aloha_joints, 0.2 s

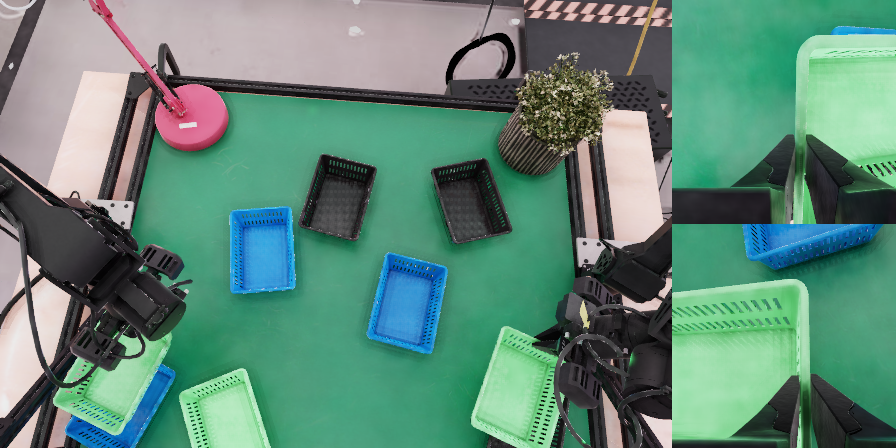R joints 61 57 45 -59 27 80, -134 -294 137, -2 53 -85, 91 -34 -24, 5. L joints -33 74 57 -70 13 -15, -151 310 137, -22 7 -97, -92 31 23, 5. Camera -235 12 878, 34 2 -94, 8 -100 1
[-0.571, 1.288, 0.996, -1.226, 0.231, -0.255, 0.06, 1.058, 1.003, 0.781, -1.032, 0.465, 1.398, 0.06]

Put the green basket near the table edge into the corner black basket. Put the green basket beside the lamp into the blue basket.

[-0.665, 1.324, 1.016, -1.192, 0.226, -0.319, 0.00, 1.156, 1.049, 0.792, -1.018, 0.485, 1.443, 0.00]
